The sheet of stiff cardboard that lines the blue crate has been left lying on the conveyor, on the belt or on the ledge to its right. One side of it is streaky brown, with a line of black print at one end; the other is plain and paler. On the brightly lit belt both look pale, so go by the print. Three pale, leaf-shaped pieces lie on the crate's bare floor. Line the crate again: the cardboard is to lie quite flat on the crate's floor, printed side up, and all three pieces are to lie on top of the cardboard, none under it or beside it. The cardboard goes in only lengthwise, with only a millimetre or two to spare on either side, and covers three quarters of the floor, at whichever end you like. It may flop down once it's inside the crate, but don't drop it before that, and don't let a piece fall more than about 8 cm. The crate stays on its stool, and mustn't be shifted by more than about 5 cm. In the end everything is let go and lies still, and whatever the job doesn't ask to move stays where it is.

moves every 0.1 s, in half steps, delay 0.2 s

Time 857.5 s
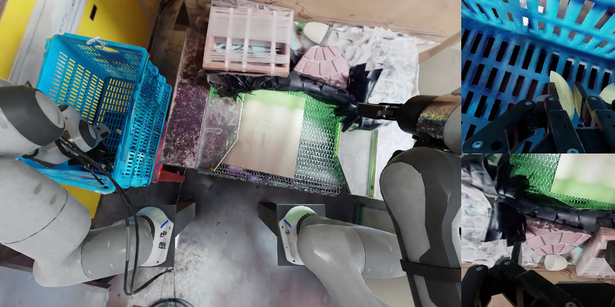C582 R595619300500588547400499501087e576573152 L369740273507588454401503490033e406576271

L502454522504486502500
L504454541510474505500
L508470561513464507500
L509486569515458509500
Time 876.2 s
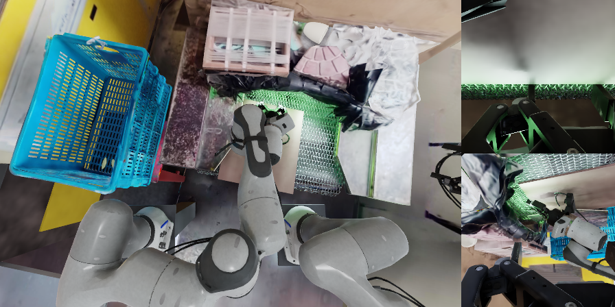C582 R647638271430560539452500413087e621598149 L551708340516558580402499520062e505611205

L451426383491498509500
L451456383500510520500
L449476381511518533500
L452496373517520536500
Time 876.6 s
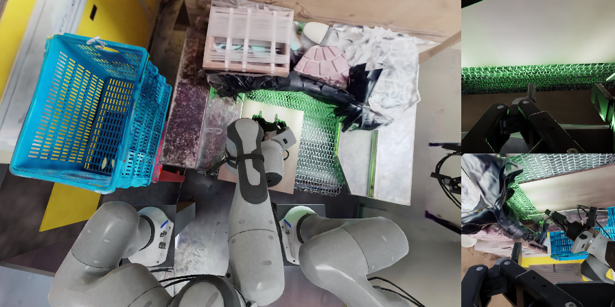C582 R647638271430560539452500413087e621598149 L542694317512563576403491523062e496595187

L454500373517522534500
L451504379513522533500
L451506385513522533500
L459504380515522536500
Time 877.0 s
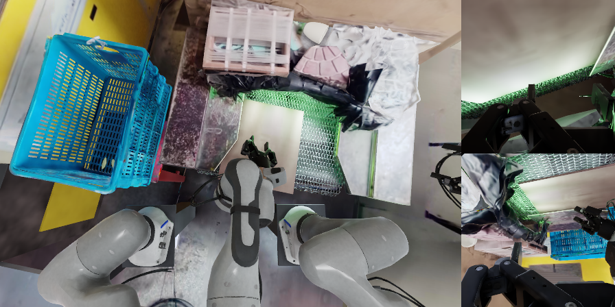C582 R647638271430560539452500413087e621598149 L532696290510558581415463537062e481595162

L460504374515522536500
L471506383517526536470
L484508398519530536470e400504450
L496510413521532536474e417518460
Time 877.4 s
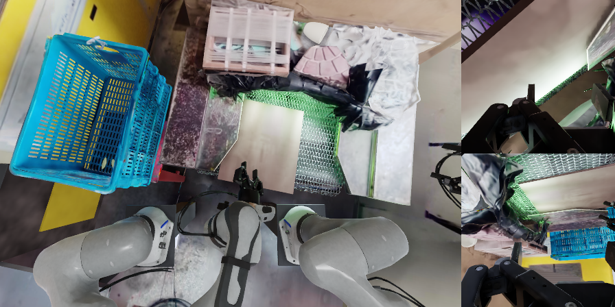C582 R647638271430560539452500413087e621598149 L524698263510552585436438545058e460594145

L502512414521534536484
L509516427523532536494
L513522443527528535500
L521532474537514532500
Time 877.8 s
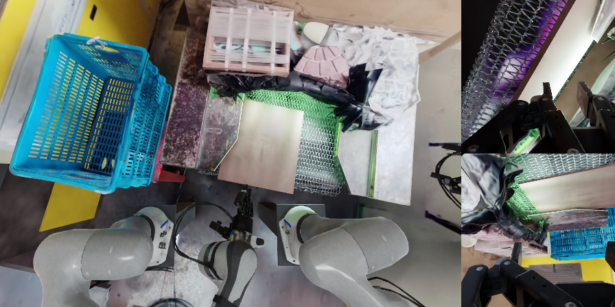C582 R647638271430560539452500413087e621598149 L523701245520542588469417546032e445598138

L525536492548504527500
L528544505550498525500
L529546509548500525500
L521532508535498517500
